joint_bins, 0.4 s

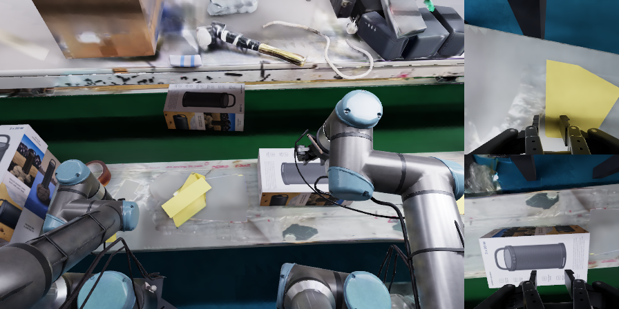R joints 81 -124 124 -105 -88 -9, 340 -220 291, 26 1 -97, 0 100 1, 44. L joints 88 -98 151 -143 -90 -16, 284 431 16, 1 -1 -100, -24 97 -1, 32. Camera -96 10 972, 56 0 -83, 0 -100 0

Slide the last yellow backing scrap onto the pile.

128 128 128 128 128 128 126 128 129 128 128 128 128 0
